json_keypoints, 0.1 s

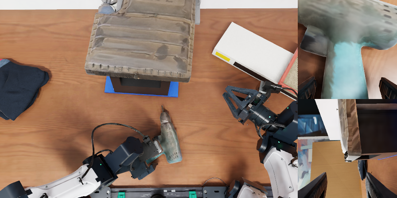R 293 -210 210, 68 73 -9, -8 -6 -100, 42. L 137 21 31, 25 -61 -75, -89 -45 7, 70. Camera 20 31 898, 35 -1 -94, -1 -100 1
{"right": {"points": [211.5, -297.1, 221.2, 295.8, -208.3, 241.0, 291.0, -211.8, 179.1]}, "left": {"points": [106.6, 94.3, 121.4, 96.9, 1.0, 34.1, 176.9, 41.6, 28.0]}}

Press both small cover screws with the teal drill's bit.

{"right": {"points": [211.6, -297.1, 221.2, 295.7, -208.2, 241.1, 291.0, -211.8, 178.9]}, "left": {"points": [109.8, 93.1, 178.9, 103.9, -2.3, 93.6, 183.6, 38.7, 89.4]}}
